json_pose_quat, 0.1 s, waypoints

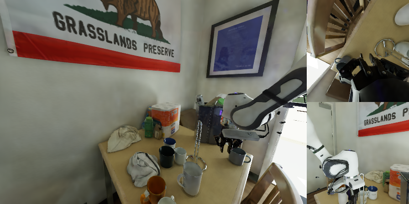R 476 -145 148, 0 -7 -100, 81 59 -4, 32. Camera 344 507 544, 77 -60 -21, -61 -79 1
{"arm": {"position": [0.476, -0.145, 0.148], "rotation": [0.018, 0.454, 0.890, -0.032], "gripper": 0.032}}

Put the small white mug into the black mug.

{"arm": {"position": [0.467, -0.082, 0.159], "rotation": [0.020, 0.569, 0.821, -0.038], "gripper": 0.031}}
